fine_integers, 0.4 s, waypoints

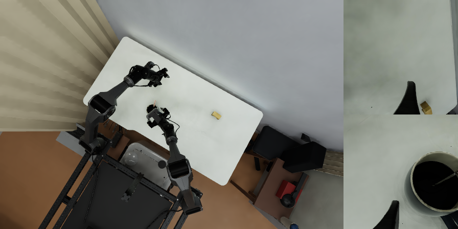R 318 116 108, 22 59 -77, 94 -35 1, 99. L 524 170 191, 33 -36 -87, 82 -35 46, 59. Camera 277 -26 1189, 8 5 -100, 50 -87 0
31777,11588,10767,-21732,-15133,-7789,9928,52382,16974,19121,22319,13928,1288,5941

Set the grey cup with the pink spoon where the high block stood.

30996,9475,13432,-21555,-15019,-7888,9980,52381,16973,19119,22293,13944,1273,6025
